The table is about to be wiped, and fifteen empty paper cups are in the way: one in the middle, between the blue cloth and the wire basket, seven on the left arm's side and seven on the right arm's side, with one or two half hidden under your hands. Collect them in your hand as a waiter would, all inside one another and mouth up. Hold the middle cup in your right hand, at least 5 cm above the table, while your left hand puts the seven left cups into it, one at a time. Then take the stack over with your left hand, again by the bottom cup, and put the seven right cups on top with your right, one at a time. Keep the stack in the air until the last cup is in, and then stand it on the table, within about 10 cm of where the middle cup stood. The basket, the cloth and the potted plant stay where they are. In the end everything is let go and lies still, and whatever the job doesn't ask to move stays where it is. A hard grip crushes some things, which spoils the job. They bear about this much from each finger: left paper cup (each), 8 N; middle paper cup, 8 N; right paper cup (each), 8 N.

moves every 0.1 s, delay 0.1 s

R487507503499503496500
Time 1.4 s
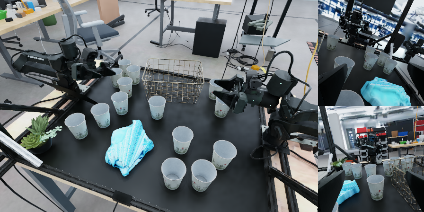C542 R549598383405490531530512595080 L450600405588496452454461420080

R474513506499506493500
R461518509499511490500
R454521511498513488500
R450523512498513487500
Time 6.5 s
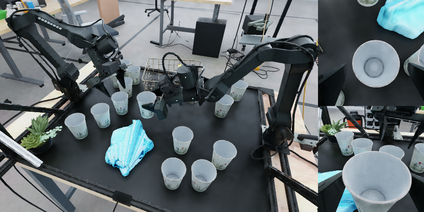C542 R486615385408532521521497598072 L455626407544579458435496424080

L507515493500500500492
L503506497500500500492
L500502500500500500495
hold
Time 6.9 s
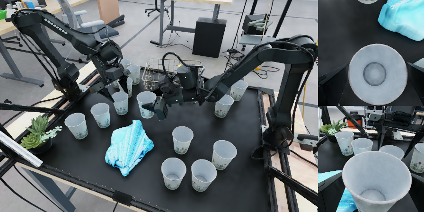C542 R486615385408532521521497598072 L457631405545579458435496424075

hold
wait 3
L499489500
L499477500501499501500
L504458499500494500500
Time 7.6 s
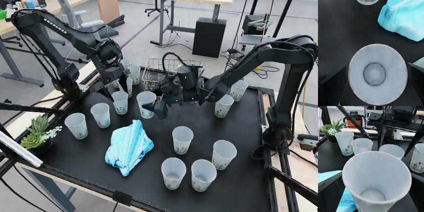C542 R486615385408532521521497598072 L457628405544579458435496424075

L506448498500490499500
L509443495500488499500
L511442493500488499500
L513442493500488499500
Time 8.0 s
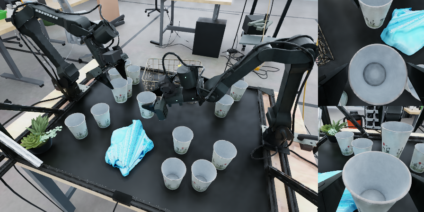C542 R486615385408532521521497598072 L460609403549580465446497416075

L514445492500488500500
L512456494500490500500
L509466495500493500500
L504482498500496499500
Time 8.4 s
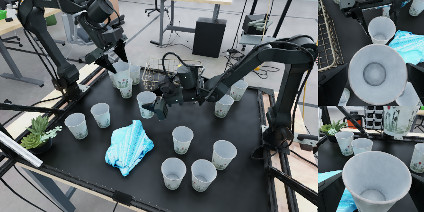C542 R486615385408532521521497598072 L465590400554580473459497409075

L501493500
L500500500
L501499499
hold
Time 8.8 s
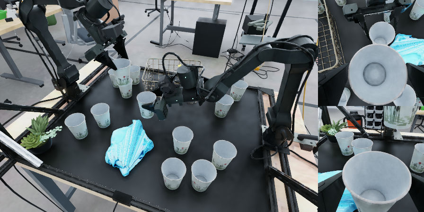C542 R486615385408532521521497598072 L466587400555580475461498408075

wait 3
L510498493500501500500
L521495487
L535492477500502500500
L544491470500503500500
L543495471500503500500
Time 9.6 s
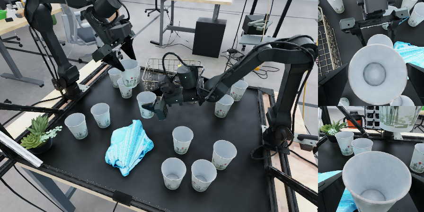C542 R486615385408532521521497598072 L476585393554580474459498409075

L538499474500503500500
L525515483
L516528489
L507542495
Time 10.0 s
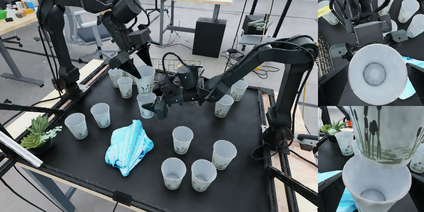C542 R486615385408532521521497598072 L489588385553580472457498410075

L502548498
L499542500
L499532500
L500517500500500500506
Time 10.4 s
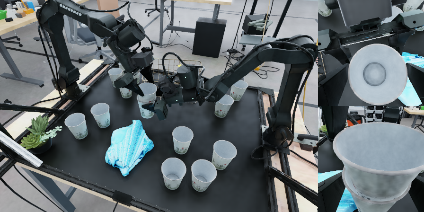C542 R486615385408532521521497598072 L490605384553580472456498410075

L500508500500500500506
L500502500
hold
hold
